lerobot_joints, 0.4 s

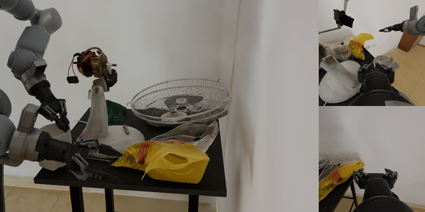R joints -82 78 30 114 9 -25 -5, 536 -222 181, 95 13 -28, 14 -99 1, 102. L joints 61 -26 42 -136 -49 13 -42, 297 50 123, 66 -47 -59, -58 -82 0, 9. Camera 724 -907 618, -13 92 -38, 99 14 0
{"right_j1.pos": -82.2, "right_j2.pos": 78.1, "right_j3.pos": 29.7, "right_j4.pos": 114.4, "right_j5.pos": 8.6, "right_j6.pos": -24.8, "right_j7.pos": -5.2, "right_grip.pos": 100, "left_j1.pos": 60.8, "left_j2.pos": -25.8, "left_j3.pos": 42.3, "left_j4.pos": -136.1, "left_j5.pos": -48.7, "left_j6.pos": 13.4, "left_j7.pos": -42.1, "left_grip.pos": 9}

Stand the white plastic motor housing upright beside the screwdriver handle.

{"right_j1.pos": -82.2, "right_j2.pos": 78.1, "right_j3.pos": 29.7, "right_j4.pos": 114.4, "right_j5.pos": 8.6, "right_j6.pos": -24.8, "right_j7.pos": -5.2, "right_grip.pos": 100, "left_j1.pos": 60.1, "left_j2.pos": -27.5, "left_j3.pos": 42.0, "left_j4.pos": -135.5, "left_j5.pos": -49.2, "left_j6.pos": 14.5, "left_j7.pos": -42.4, "left_grip.pos": 0}
